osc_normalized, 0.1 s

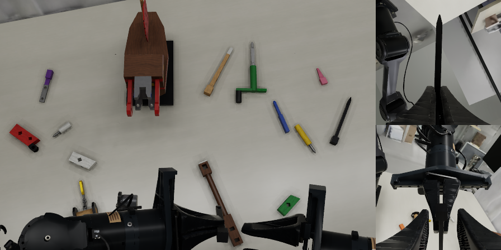R 99 -67 363, 31 92 -23, 87 -17 46, 26. L 133 -23 311, 0 -93 -36, 88 -17 45, 5. Camera 76 18 904, 33 -4 -94, -13 -99 0

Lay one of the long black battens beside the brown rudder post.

[0.009, 0.031, -0.013, 0.012, 0.006, 0.012, 0.49, 0.000, 0.000, 0.000, 0.000, 0.000, 0.000, 1.00]
